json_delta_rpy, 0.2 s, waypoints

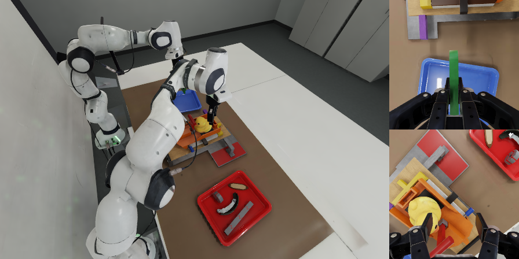R 561 -75 332, -1 -9 -100, -68 -73 7, 66. L 558 335 297, 3 -25 -97, -100 1 -4, 13. Camera 245 -528 951, 26 55 -79, 90 -43 0

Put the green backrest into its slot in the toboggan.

{"right": {"position": {"x": -8.8, "y": -18.5, "z": -2.2}, "rotation": {"roll": -0.4, "pitch": 1.8, "yaw": -7.4}}, "left": {"position": {"x": 29.3, "y": -38.8, "z": -5.6}, "rotation": {"roll": 0.2, "pitch": 1.6, "yaw": 1.0}, "grip": 0.00}}
